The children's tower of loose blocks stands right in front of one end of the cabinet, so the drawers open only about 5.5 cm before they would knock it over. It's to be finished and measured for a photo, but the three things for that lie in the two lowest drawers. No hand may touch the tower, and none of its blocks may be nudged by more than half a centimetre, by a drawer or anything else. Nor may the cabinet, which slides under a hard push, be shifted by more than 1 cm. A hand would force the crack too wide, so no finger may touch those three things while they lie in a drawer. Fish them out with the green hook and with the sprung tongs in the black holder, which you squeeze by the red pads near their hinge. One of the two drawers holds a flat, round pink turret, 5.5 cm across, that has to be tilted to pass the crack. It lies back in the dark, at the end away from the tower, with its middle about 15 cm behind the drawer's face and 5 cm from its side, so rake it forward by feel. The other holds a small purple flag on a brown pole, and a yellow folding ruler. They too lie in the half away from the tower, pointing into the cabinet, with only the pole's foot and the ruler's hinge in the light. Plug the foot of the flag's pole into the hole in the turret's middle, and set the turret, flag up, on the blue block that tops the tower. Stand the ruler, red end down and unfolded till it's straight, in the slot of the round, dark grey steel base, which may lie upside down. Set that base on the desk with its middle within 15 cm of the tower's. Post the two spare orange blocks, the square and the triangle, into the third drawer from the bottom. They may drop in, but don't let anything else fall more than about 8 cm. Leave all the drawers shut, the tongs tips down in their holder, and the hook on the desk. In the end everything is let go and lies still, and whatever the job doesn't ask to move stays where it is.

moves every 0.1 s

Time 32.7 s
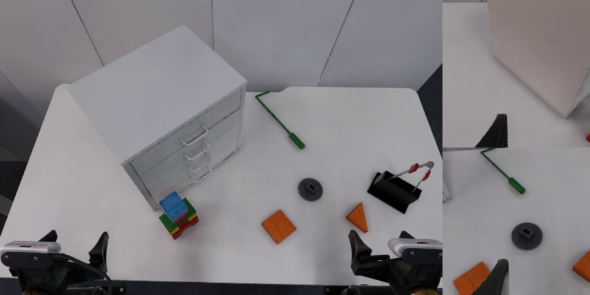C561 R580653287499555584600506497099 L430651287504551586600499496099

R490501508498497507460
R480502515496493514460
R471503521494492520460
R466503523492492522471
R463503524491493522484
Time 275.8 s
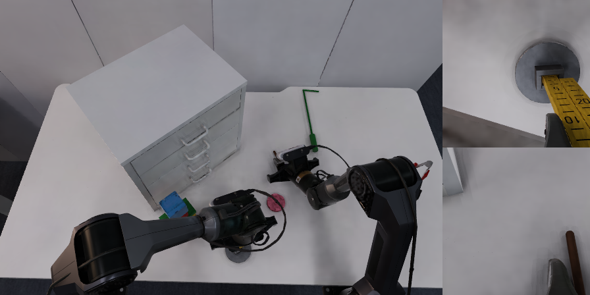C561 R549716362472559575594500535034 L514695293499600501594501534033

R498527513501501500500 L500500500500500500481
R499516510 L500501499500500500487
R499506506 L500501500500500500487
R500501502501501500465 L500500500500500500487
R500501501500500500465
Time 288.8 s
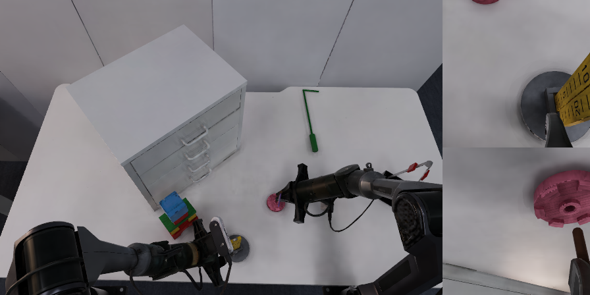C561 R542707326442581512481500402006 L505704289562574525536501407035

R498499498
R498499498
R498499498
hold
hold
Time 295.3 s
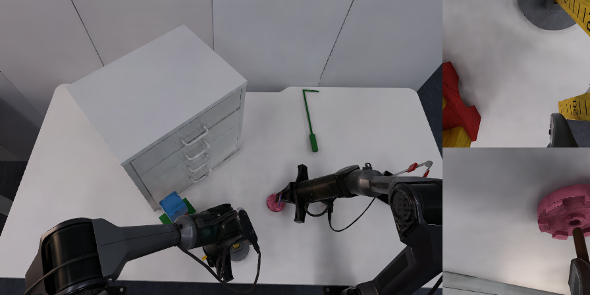C561 R543710326441580510481499402006 L494696285487599496536501407029

hold
L502500501502500494500
L504502502505500487500
L507503503507500481500
L511503504508500478500
L510502505509499477500
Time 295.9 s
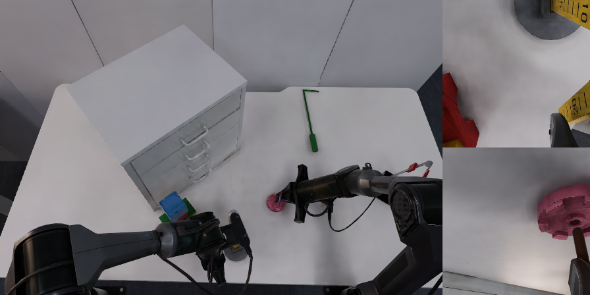C561 R543710326441580510481499402006 L493698284504600502536500407029

L510502505509499477500
L509501505509499477500
L509500506509499476500
L509500506509499476500
L510499506509500476500
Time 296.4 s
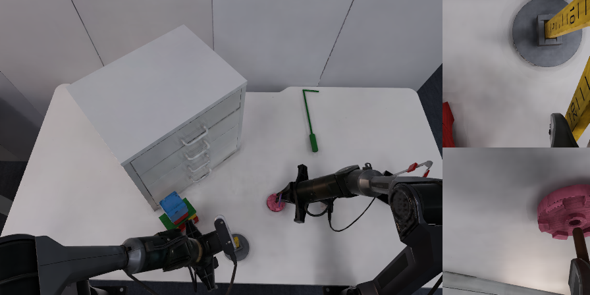C561 R543710326441580510481499402006 L494700284532594512535500406029

L510498507509499476500
L510497507510499476500
L509497508510498476500
L509496507509499476500
L509495505508500477500
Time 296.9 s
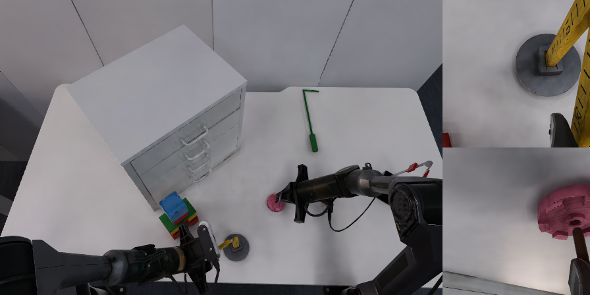C561 R543710326441580510481499402006 L495701285557579523535501407029

L508497504507500479500
L506497504506499481500
L505497503506499483500
L504496503505499488500
L504496503503500493500
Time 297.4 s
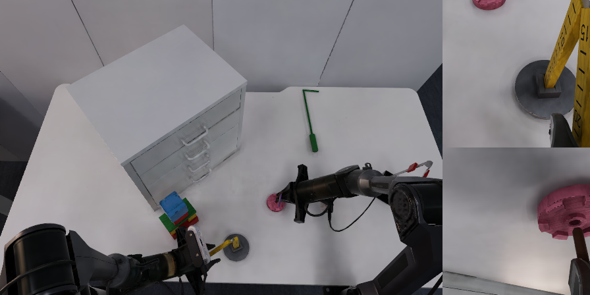C561 R543710326441580510481499402006 L497701285572564528536501407029

L503497503502499496500
L501499502
L501499502
L501499502
L501499501
L501499501
L501499501
L502499501
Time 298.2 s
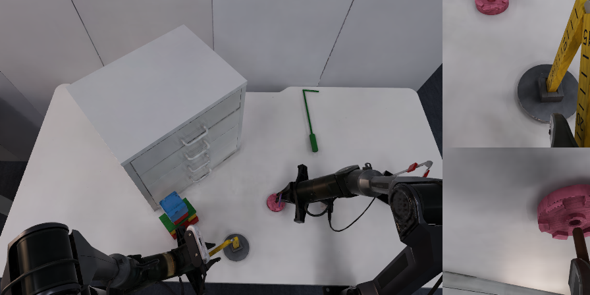C561 R543710326441580510481499402006 L497701286573562529537501407029

L502499501
hold
hold
hold
R500503500
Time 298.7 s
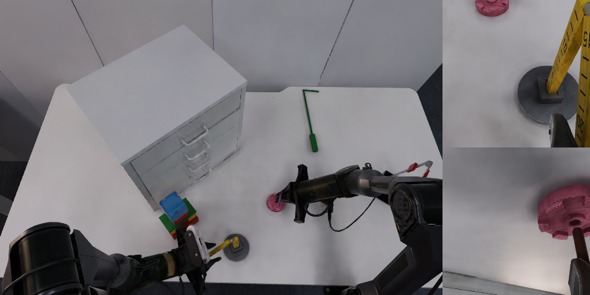C561 R543710326441580510481499402006 L497701286573562530537501407029

R500506501
R500506500
R500509500
R499511499
R499510499
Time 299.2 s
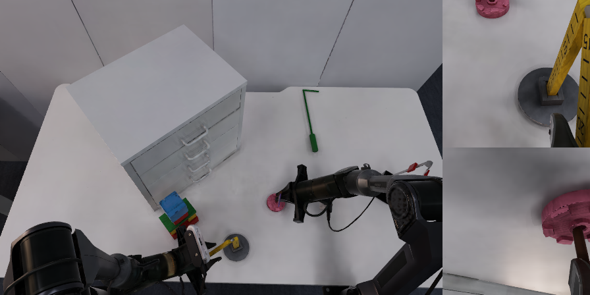C561 R543711327441580511481500402006 L497700286573561530537501407029

R499510499
R500513498
R500500500500500500494
R500500500
hold
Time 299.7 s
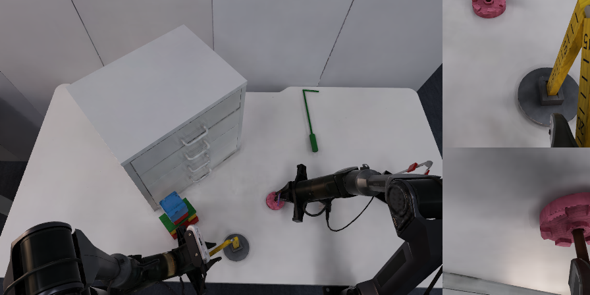C561 R543711328440579512480501402006 L497701286573561530537501407029

hold
hold
hold
R500502499 L500500500500500500470
R499504499 L500500500500500500470
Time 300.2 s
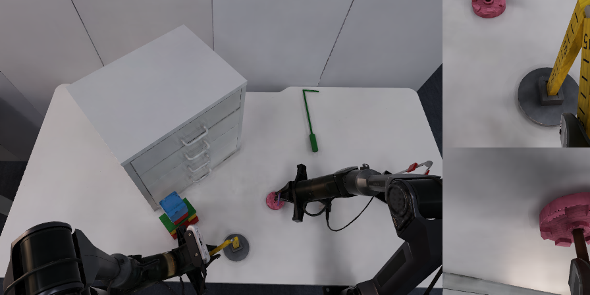C561 R543711328440579512480500402006 L497701286573561530537501407011

R499505499 L500500500500500500485
R500507499 L500500500500500500493
R500507499 L500500500500500500493
R500506499 L500500500500500500493
R500504499 L500498500497501505493
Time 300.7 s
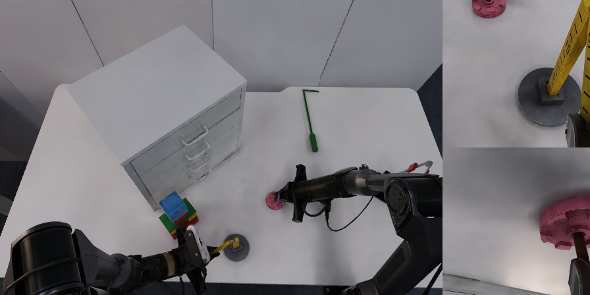C561 R543712328440579512482501402006 L497700286573561530537501407007

R500504499 L500496500495501511493
R500504499 L498494499493500516493
R500504499 L495493497492500519493
R500504499 L493492496492500521493
R500504499 L491492495491500522493
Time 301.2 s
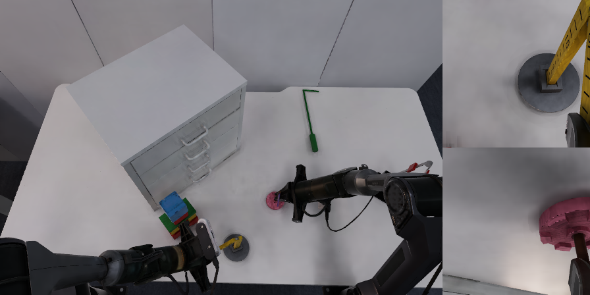C561 R543713328440579512481501402006 L497697286558578524537501407007

R500503499 L489491494491501522493
L488491494491501522493
L488491494491501522493
L488490494491500522493
L489490495492500522493
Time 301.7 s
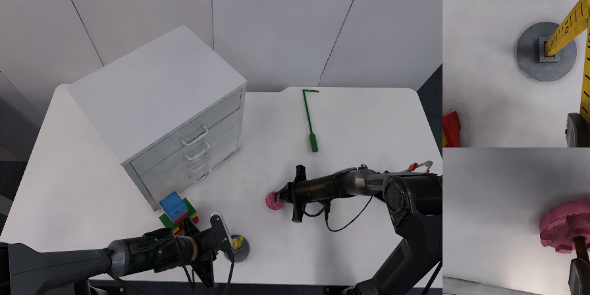C561 R543713328440579512481501402006 L495693285535593514537500407007

L491489495492500522493
L492493497495500516493
L492494497495500515493
L493493497495500515493
L493493498495500515493
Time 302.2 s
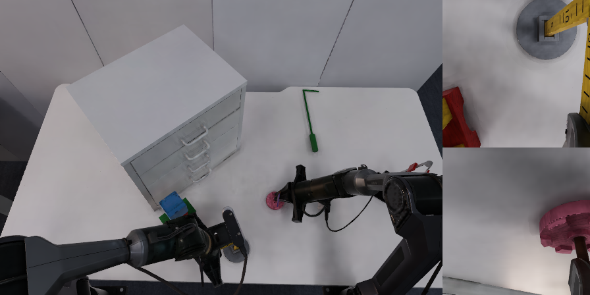C561 R543713328440579512481501402006 L495689285516598507537500407007

L492492497495500515493
L492492497495500515493
L492492497495500515493
L492495497496501511493
L492497497497501508493
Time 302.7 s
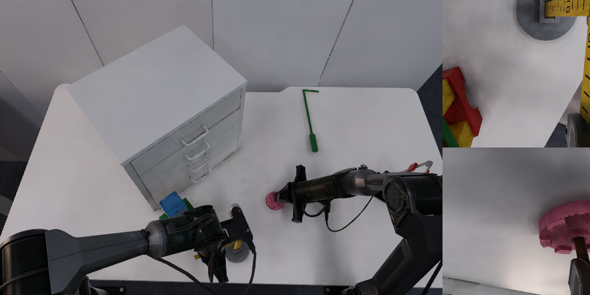C561 R543713328440579512481500402006 L495687284502600501537500407007

L493499497498501505493
L494499498499500504493
L494499498499500504523
L494499498499500504523
L495499498499500503516
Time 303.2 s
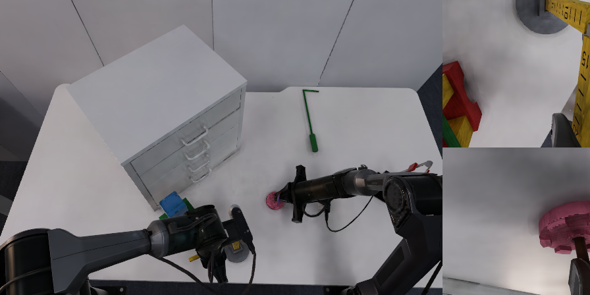C561 R543713328440579512481500402006 L494687284500600500537500407028

L496498499
L497498500
L497498500
L497498499
L497498500
L497498500
L497498499
L497498500
L497498500
L497498499
L497498500
L497498500
L497498499
L497498499
L497498500
L497498500
L497498499
L497498500
L497498500
L497498500
L497498500
L497498500
L497498500
L498498500
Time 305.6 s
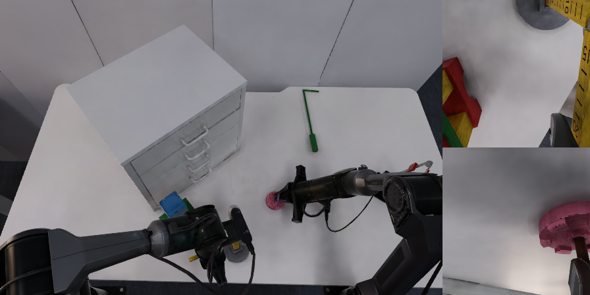C561 R543713328440579512481500402006 L493687284498600500537500407029

hold
hold
hold
hold
R500500500501500500529 L503499502503500494505
R500500500501500500529 L505500503505500487505
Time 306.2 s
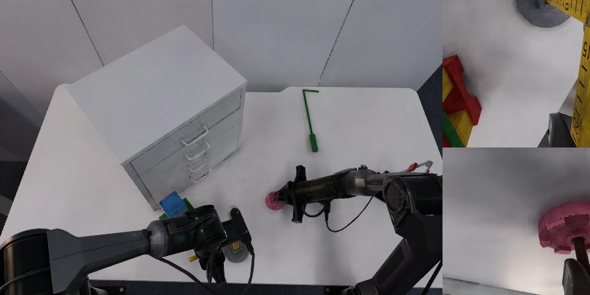C561 R542713328440579512481500402023 L492687283500600500537500407032

R500500501501500500520 L507500503507500482500
L509500505509500478500
L510499505509500477500
L510499505509501477500
R509488499503499500500 L510498505509501479500
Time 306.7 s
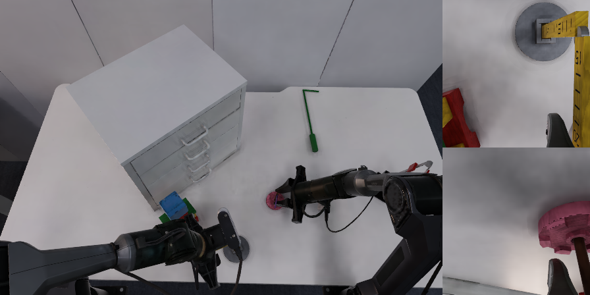C561 R543713328440579513481501402034 L494688284526596510536500407033

R518476497506499500500 L509498504508500480500
R521470496508498500500 L508497504507500483500
R518471492508493498540 L508497504508500481500
R515474489509489496540 L508497505508500479500
R509482489508485493535 L509496505509500477500
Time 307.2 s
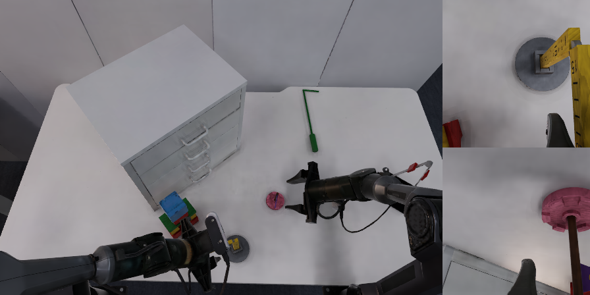C561 R550703326442580518488513402074 L496689285548586518536500407033

R504489490508482492516 L509495506510500476500
R501494491508480491505 L509494506510499476500
R499495494509479490500 L509493506509499476500
R498495497511479489500 L509492505509500477500
R498495499512479489500 L509493503508501479500
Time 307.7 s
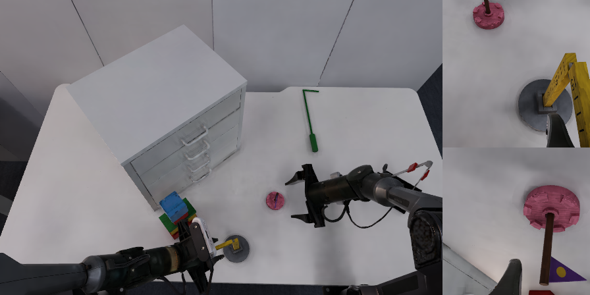C561 R550702322448585511515522404084 L499689286570566528536501407033

R500496501514480489500 L507495503507500481500
R501496502515480489500 L505495502507500482500
R501496503515480489500 L504495501505500487500
R501497501514480488500 L502495501503500492500
R501497500514481488500 L501496501502500496500
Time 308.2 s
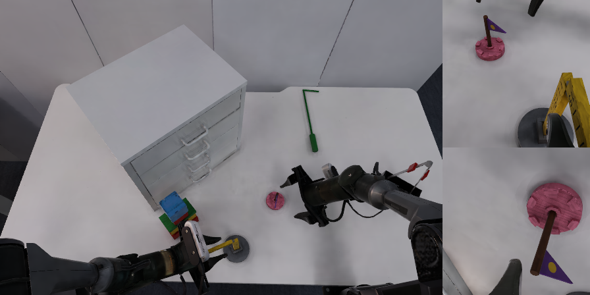C561 R549702321456589513544534417084 L501688287580551532537500407033

R501497500515481489500
R501497501515481489500
R501497501515480489500
R501497500515480489500
R500496500515480490500
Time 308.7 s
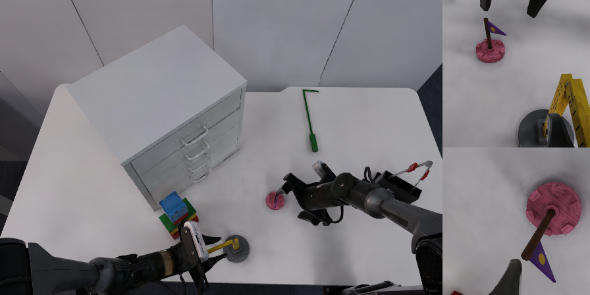C561 R549702320464592519568539438084 L501687287581550532536501407033

R500496500515480490500
R499496500515480490500
R499496500515480490500
R499496501515480490500
R499496502515480490500
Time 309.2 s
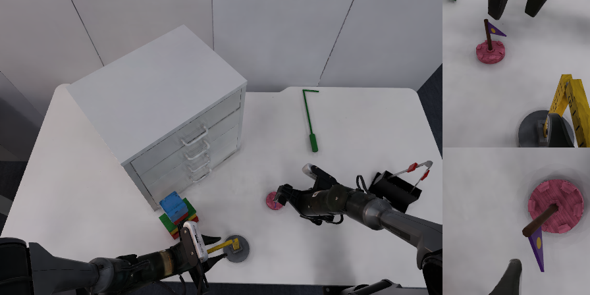C561 R548702318470592525586538465084 L501687287581549532536501407033

R499496502515480490500
R499497503516480490500
R498499504516480490500
R498501506516480490500
R498502508516480490500
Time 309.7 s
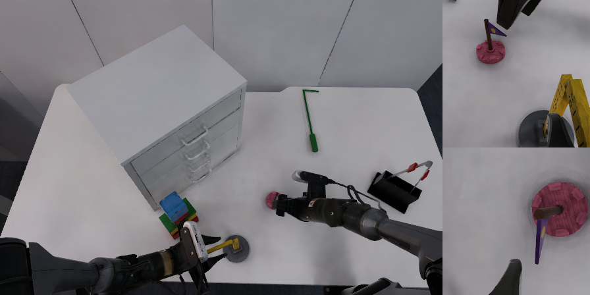C561 R548703317473590534595530496084 L501687287581549532536501407033

R498504508515480490500
R497507508515480490500
R497508508515479490500
R496508508515479490500
R496504507510485494500
